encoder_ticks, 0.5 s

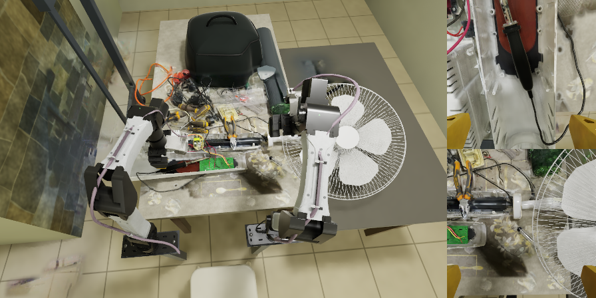R joints -13 77 98 -83 -5 -11, 274 -281 319, 48 -2 -88, -1 -100 1, 94. L joints -14 99 86 -78 1 80, 299 157 153, -2 0 -100, -100 6 2, 78. Camera -125 -47 967, 46 -2 -89, -8 -100 -2
1896,2919,3159,1101,1993,1917,94,1890,3175,3023,1158,2054,2959,78

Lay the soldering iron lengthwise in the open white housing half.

1896,2919,3159,1101,1993,1917,94,1890,3168,3025,1158,2054,2958,79
